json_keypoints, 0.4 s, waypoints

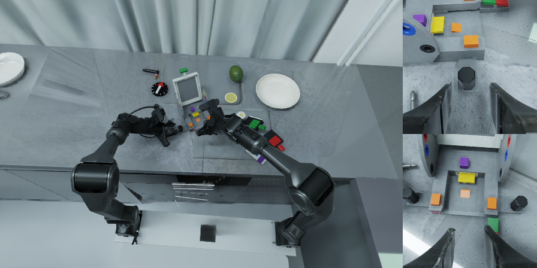R 343 20 98, 52 34 -78, 55 -83 1, 25. L 338 159 46, 34 -66 -67, -89 -45 -2, 31. Camera -115 28 873, 47 2 -88, 6 -100 1
{"right": {"points": [280.7, -20.5, 192.6, 330.7, 38.6, 98.2, 355.7, 0.9, 98.6]}, "left": {"points": [296.6, 238.2, 126.6, 315.1, 147.8, 45.8, 360.6, 170.8, 46.6]}}

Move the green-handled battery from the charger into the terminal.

{"right": {"points": [259.8, -73.3, 210.3, 304.0, -18.6, 110.5, 329.2, -56.0, 111.4]}, "left": {"points": [288.5, 230.8, 172.9, 305.7, 137.8, 94.6, 352.2, 160.5, 94.9]}}
